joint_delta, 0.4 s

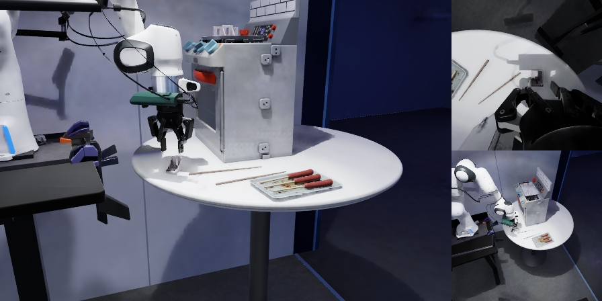R joints -5 19 -10 -148 12 168 -67, 416 -130 69, 1 -1 -100, -67 74 -1, 55. Camera 134 -1094 367, 41 86 -29, 90 -43 0

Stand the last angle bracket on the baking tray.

R484507517509501498501501
